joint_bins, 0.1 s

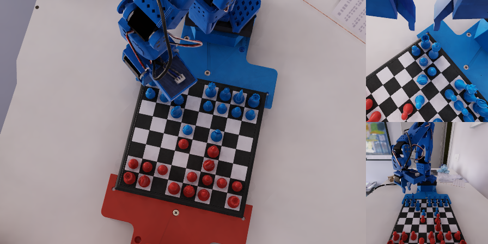R joints 36 -17 55 52 -2, 117 -82 64, 1 0 -100, -75 66 -1, 16. Camera 329 11 701, -23 -5 -97, -20 98 0

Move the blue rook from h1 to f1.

128 132 128 124 128 45
